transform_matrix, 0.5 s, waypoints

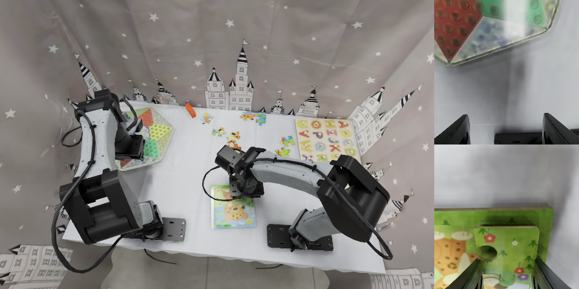R 125 -56 25, -2 -3 -100, 9 -100 2, 39. L 189 306 132, -1 -1 -100, 0 -100 1, 55. Camera -120 20 827, 47 3 -88, 6 -100 0
right matrix: 0.995 0.093 -0.024 0.125 0.093 -0.995 -0.027 -0.056 -0.027 0.024 -0.999 0.025; gripper: 0.039
left matrix: 1.000 0.002 -0.014 0.189 0.002 -1.000 -0.005 0.306 -0.014 0.005 -1.000 0.132; gripper: 0.055

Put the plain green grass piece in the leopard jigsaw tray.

right matrix: 0.996 0.088 0.005 0.129 0.088 -0.996 0.002 -0.053 0.005 -0.001 -1.000 0.032; gripper: 0.035
